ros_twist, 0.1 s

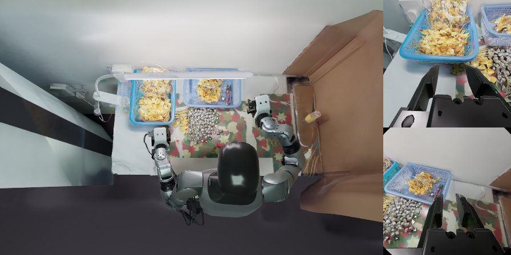R 353 -93 183, 82 26 -51, 30 -95 -1, 22. L 218 289 82, 82 16 -54, 15 -99 -7, 49. Camera 2 133 1129, 22 2 -98, 8 -100 0

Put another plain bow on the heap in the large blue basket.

right_twist: {linear: {x: 0.000, y: 0.000, z: 0.000}, angular: {x: 0.00, y: 0.00, z: 0.00}}
right_gripper: {position: 0.022}
left_twist: {linear: {x: -0.053, y: -0.039, z: -0.049}, angular: {x: -0.16, y: 0.15, z: 0.20}}
left_gripper: {position: 0.049}
